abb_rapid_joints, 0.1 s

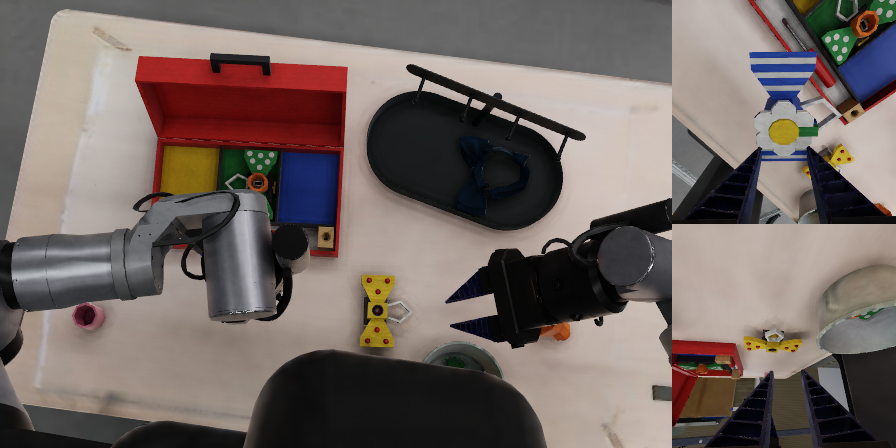R joints -24 -45 37 -78 -94 69 -12, 247 -137 101, -19 60 -78, -95 -31 -1, 31. L joints -42 44 -62 -117 48 90 -41, 239 119 140, 1 3 -100, 82 -57 -1, 48. Camera 137 10 1222, 18 2 -98, 14 -99 0
T_ROB_R: MoveAbsJ [-24.3,-45.3,37.2,-78.2,-93.7,68.8,-11.5], vmax, fine, tool0;
T_ROB_R: g_MoveTo 30.8;
T_ROB_L: MoveAbsJ [-42.1,43.5,-61.7,-117.0,48.0,89.6,-41.4], vmax, fine, tool0;
T_ROB_L: g_MoveTo 47.6;

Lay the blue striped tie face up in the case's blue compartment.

T_ROB_R: MoveAbsJ [-27.5,-47.1,36.5,-73.0,-96.5,75.0,-18.6], vmax, fine, tool0;
T_ROB_R: g_MoveTo 30.2;
T_ROB_L: MoveAbsJ [-46.8,43.3,-61.5,-114.4,51.5,89.8,-32.4], vmax, fine, tool0;
T_ROB_L: g_MoveTo 2.5;
